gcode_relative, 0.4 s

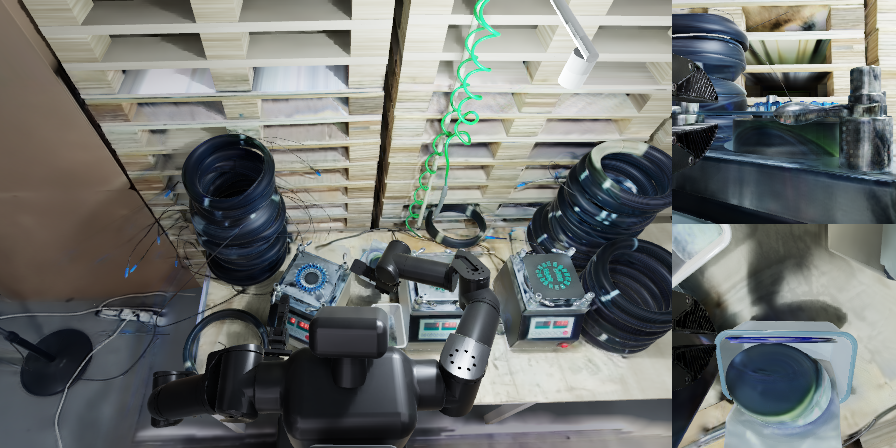R 481 -178 139, 39 -17 -90, 78 -45 43, 9. L 360 193 266, 100 -8 -1, -1 0 -100, 18. Camera -197 29 1518, 57 -1 -82, -1 -100 0

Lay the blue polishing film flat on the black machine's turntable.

T1 G91 G1 X6.5 Y-2.2 Z-12.7 A0.1 B-0.3 C-0.4 S8.4
T2 G91 G1 X0.0 Y0.0 Z0.0 A0.0 B0.0 C0.0 S17.3
